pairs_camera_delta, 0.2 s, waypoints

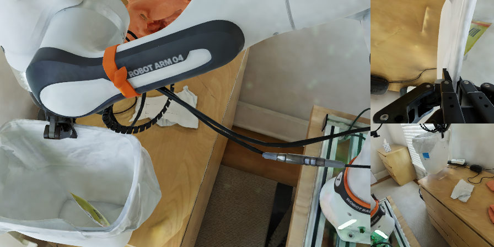R -214 14 779, 0 56 83, -9 83 -55, 7. Camera 991, 0 -50 -87

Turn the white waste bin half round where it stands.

position x=+29 y=+5 z=-3 rotation rx=+0.1 ry=+7.4 rz=+14.2 grip=-7
